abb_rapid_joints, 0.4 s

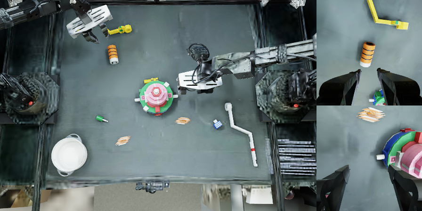R joints -5 -2 37 6 38 76, 9 -115 80, -4 27 -96, -10 96 27, 66. L joints 43 -4 29 -12 57 -65, 196 197 126, -4 -22 -97, 40 -90 19, 26. Camera -264 -1 990, 24 0 -97, -1 -100 0
T_ROB_R: MoveAbsJ [-5.1,-1.5,36.8,5.5,38.1,76.0], vmax, fine, tool0;
T_ROB_R: g_MoveTo 66.4;
T_ROB_L: MoveAbsJ [42.8,-4.0,29.3,-12.0,56.9,-64.6], vmax, fine, tool0;
T_ROB_L: g_MoveTo 26.0;

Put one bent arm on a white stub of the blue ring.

T_ROB_R: MoveAbsJ [-5.7,-1.5,37.7,5.4,38.0,76.2], vmax, fine, tool0;
T_ROB_R: g_MoveTo 67.0;
T_ROB_L: MoveAbsJ [46.0,-0.4,27.2,-14.1,55.3,-79.5], vmax, fine, tool0;
